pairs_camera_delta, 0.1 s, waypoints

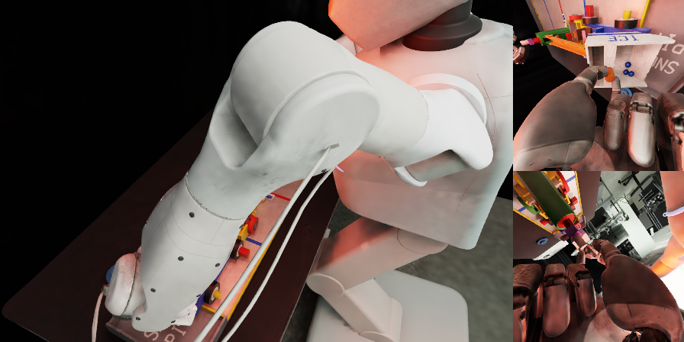R -24 -83 871, 7 99 -11, 100 -6 6, 25, tips -52 -76 196, -48 -108 197, -28 -77 96, -8 -81 90, 9 -89 81. L -174 205 676, 36 25 90, -85 48 20, 14, tips -49 82 192, -48 104 192, -29 79 95, -10 81 91, 9 87 82. Camera 765, 0 -73 -68

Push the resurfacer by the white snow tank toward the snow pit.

R: position x=+0 y=-10 z=-9 rotation rx=+0.1 ry=+0.3 rz=-0.2 grip=+2 thumb thumb_x=+0 thumb_y=-1 thumb_z=+0 index index_x=+0 index_y=+1 index_z=+0 middle middle_x=+0 middle_y=+0 middle_z=+0 | L: position x=-2 y=+4 z=-3 rotation rx=+3.2 ry=+1.0 rz=-1.5 grip=-14 index index_x=+0 index_y=+0 index_z=+0 ring ring_x=+0 ring_y=+0 ring_z=+0 little little_x=+0 little_y=+0 little_z=+0
